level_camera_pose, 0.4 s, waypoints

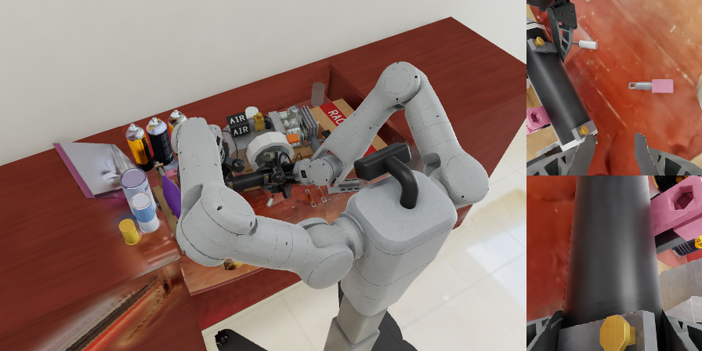R -17 1086 914, -77 54 33, -20 -70 68, 48. L -96 941 778, 22 93 29, -19 33 -92, 29. Camera 1178, 0 76 65, 100 0 0
R496772479423554533480430568048 L476735445522593529481533408029

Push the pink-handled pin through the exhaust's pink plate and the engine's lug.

R496772479423554533480430568005 L488742456535583544526536410029
